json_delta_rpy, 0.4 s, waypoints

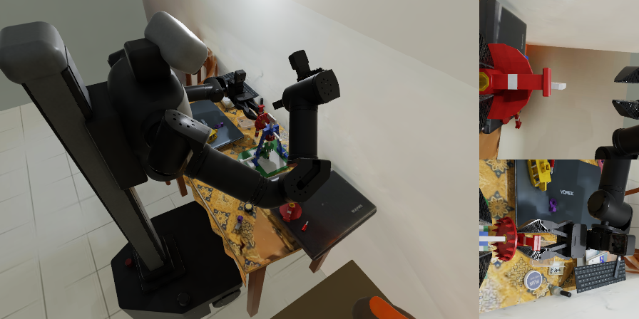R 450 -16 331, -4 71 -70, 100 6 0, 25. L 444 105 182, 5 -100 0, -100 -5 9, 24. Camera -62 -707 959, 30 60 -74, 89 -45 0

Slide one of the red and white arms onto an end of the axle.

{"right": {"position": {"x": 0.1, "y": 0.0, "z": -0.3}}, "left": {"position": {"x": 0.9, "y": -8.1, "z": -0.4}, "rotation": {"roll": 0.1, "pitch": -0.1, "yaw": -0.1}, "grip": 0.00}}
